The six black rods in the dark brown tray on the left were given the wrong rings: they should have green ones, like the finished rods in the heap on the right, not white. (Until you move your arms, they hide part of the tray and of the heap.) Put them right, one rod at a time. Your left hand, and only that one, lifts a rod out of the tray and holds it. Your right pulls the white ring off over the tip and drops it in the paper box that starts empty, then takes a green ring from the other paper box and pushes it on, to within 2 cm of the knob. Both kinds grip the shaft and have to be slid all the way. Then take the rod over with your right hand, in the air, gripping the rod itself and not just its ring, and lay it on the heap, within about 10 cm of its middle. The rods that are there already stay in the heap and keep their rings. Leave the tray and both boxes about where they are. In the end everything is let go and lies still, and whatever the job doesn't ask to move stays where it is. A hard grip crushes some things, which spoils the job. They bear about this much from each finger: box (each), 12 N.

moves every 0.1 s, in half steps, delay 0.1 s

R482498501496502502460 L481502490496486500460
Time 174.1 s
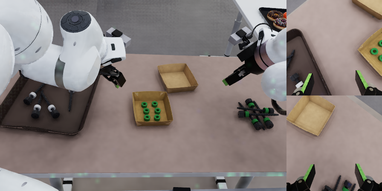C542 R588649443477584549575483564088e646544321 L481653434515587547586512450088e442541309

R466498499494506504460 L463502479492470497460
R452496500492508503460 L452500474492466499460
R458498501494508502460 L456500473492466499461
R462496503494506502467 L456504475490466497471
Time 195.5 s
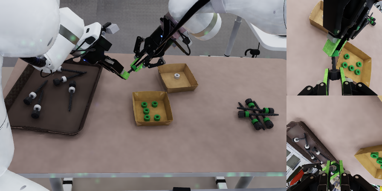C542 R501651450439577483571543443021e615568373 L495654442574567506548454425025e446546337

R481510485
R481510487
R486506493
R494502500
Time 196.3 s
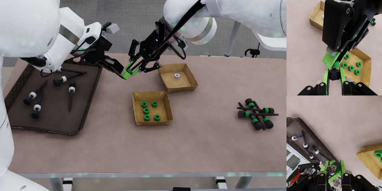C542 R498652447439577483570543443027e614568372 L495654442574567506548454425025e446546337

R509496509519512481500
R512494505521512482500
R512498507517510485500
R511498509517512487500
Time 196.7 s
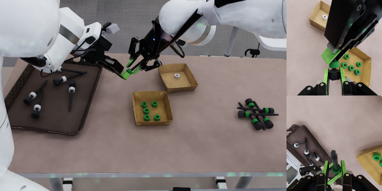C542 R499651448447585497571543444030e612565367 L495654442574567506548454425025e446546337

R513498513519512485500
R510496507517510487500
R506496502511508491470
R509498509509506493470
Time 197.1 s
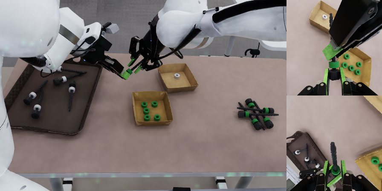C542 R501650450455589510571543444029e611563362 L495654442574567506548454425025e446546337

R504500504504504496472
R500500498502502498482
R502500502500500500491
R502500502500500500492
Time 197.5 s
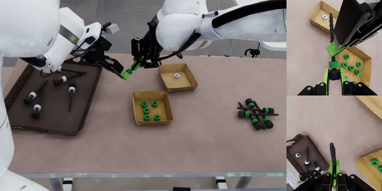C542 R502650450457589513571542443008e611562361 L495654442574567506548454425025e446546337

R502500502500500500492
R502500502502500500492 L498498500500500500514
L496498500500500500510
R509496509500500500492 L475488492498498502510
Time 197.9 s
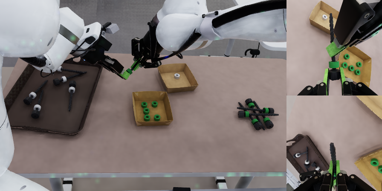C542 R502650451457589514571543444008e611562361 L495654442574567506548454425029e446546336

R517492513496500500493 L455480485
R533486521492500499493 L440482473491492509500
R544484523490502499492 L440494467487486515500
R554490508490502499493 L442502466487482519500
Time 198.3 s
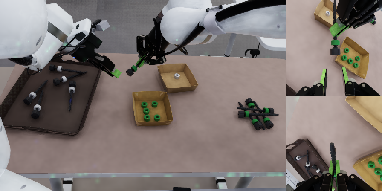C542 R508649455458590511570540441008e613562362 L486651439571570506553453430035e443544331

R555496494492500499493 L438500465487480519500
R558504478492500499493 L434502465486478521500
R560506475492502499493 L438500467488478521500
R560508473490502501493 L440502467490478519500
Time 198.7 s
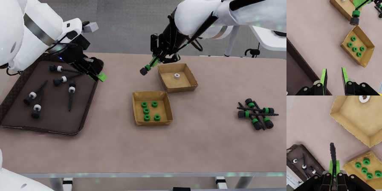C542 R520649454459591506570536438008e618558360 L473652432560580509569455444035e439542320

R560506473490500501493 L438502467492476519500
R562506475490500499493 L438502467494476520500
R560506475492502499493 L438502465494476522500
R560506475492502499493 L438502467496476520500
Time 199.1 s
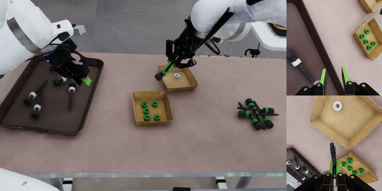C542 R533650449460591501569531435008e624554356 L461652425547587514583462460035e436541309

R562508475492500499493 L436502469498474520500
R562506475492500499493 L438504467500474520500
R560506475492502501493 L438504465502476522500
R560508475490502501493 L438504467504476520500
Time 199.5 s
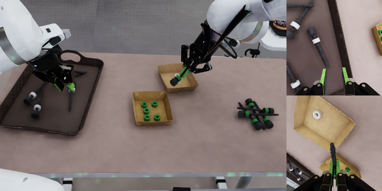C542 R545652445460592496569527433008e629551352 L449652420533592519593472475035e436542299

R562508475490500499493 L436506467504474520500
R562506477492500499493 L436510467506474521500
R560504475492502499493 L438510469506476521500
R560506475492502499493 L438512469508476521500
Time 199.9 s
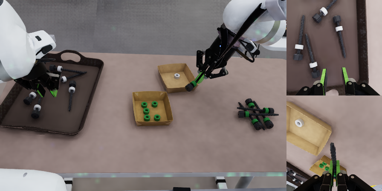C542 R560653440460591490568522430008e634548347 L435654412514595528599487494035e441544287

R560506477492500499493 L438512469508476521500
R560506477492500499493 L458508477507484517500
R562506475490502499492 L473504486505490510500
R562506477492502499493 L488500499502496504500
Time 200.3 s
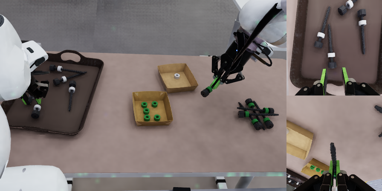C542 R574655435461591485567516427008e639546343 L425656407499594534600498508035e448547280

R562508477492500499493 L494500500
R562508477492500499493
R562506477492502499493
R562506477492502499493
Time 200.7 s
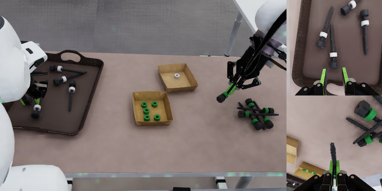C542 R587657431461590480566512426008e642545340 L424656406498594534600499509035e448547280

R562506475492500499493
R562508477490500499493
R562510479490500497493
R535506489
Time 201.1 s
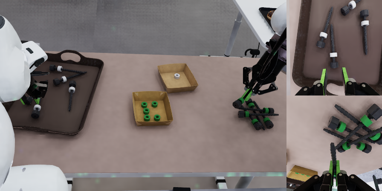C542 R600659426461588474565506424008e645545337 L424656407497594534600500509035e448547280

R527506490498500500493
R529510486496502500493
R539514483
R523506492498500500493
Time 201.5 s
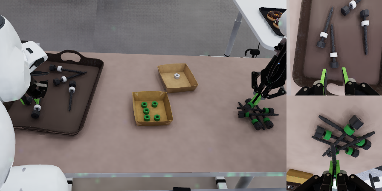C542 R606660424461588472564504423008e646545337 L423656407497594534600500509035e449547280

R510504495498498500493
R514506495496500498493
R518510495
R514510495498500500493
